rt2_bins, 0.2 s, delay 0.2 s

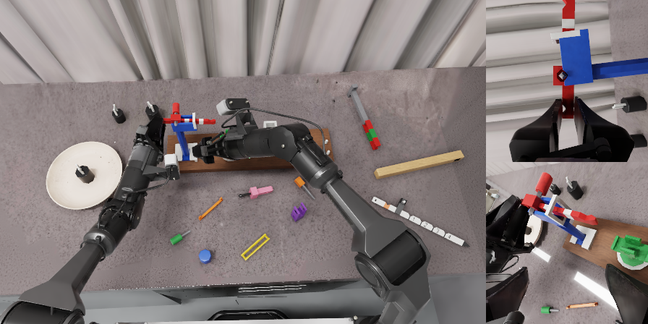R 388 67 168, 32 68 -66, 44 -72 -54, 90. L 442 196 187, 97 -23 -3, 0 12 -99, 14. Camera 2 9 852, 45 -1 -89, -3 -100 0

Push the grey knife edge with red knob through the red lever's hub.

0 128 128 128 128 128 128 24 128 128 128 128 128 128 255
